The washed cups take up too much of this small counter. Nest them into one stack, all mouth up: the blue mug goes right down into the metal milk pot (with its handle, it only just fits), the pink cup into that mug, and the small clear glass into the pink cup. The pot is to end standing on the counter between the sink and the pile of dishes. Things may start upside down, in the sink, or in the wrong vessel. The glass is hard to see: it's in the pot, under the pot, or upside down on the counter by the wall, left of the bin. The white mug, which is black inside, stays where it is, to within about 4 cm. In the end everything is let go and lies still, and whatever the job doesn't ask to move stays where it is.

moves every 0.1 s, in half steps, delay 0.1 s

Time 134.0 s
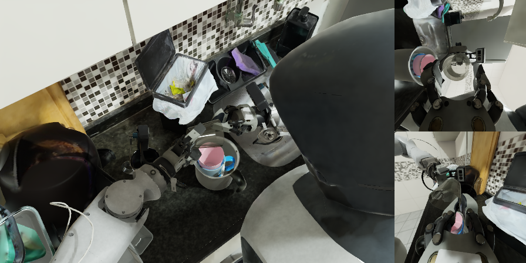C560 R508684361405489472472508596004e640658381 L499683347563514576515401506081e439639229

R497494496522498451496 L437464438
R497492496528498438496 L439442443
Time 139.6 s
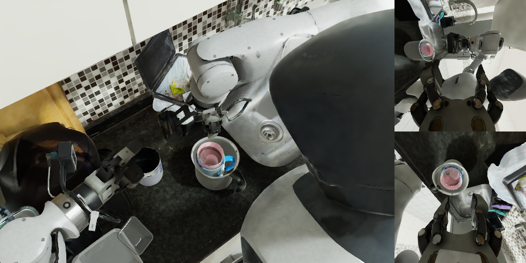C560 R505684358494600504468494595049e582608370 L471654325562513578514401505081e452650201

hold
hold
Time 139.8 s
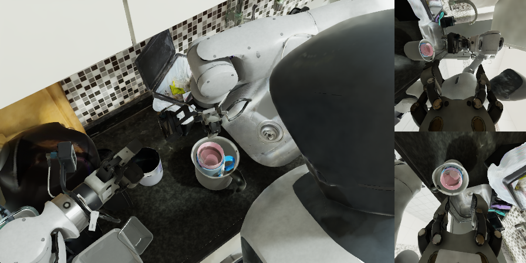C560 R505684358494600504468494595049e582608370 L471654325562513578514401505081e452650201

hold
hold
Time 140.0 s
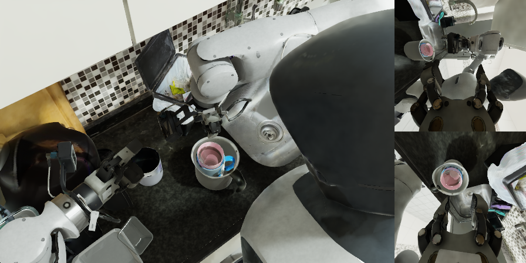C560 R505684358494600504468494595049e582608370 L471654325562513578514401505081e452650201

hold
hold
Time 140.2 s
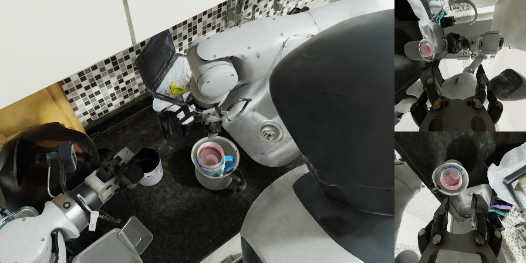C560 R505684358494600504468494595049e582608370 L471654325562513578514401505081e452650201

hold
hold
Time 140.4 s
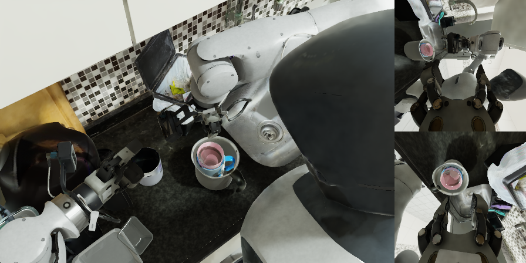C560 R505684358494600504468494595049e582608370 L471654325562513578514401505081e452650201

done
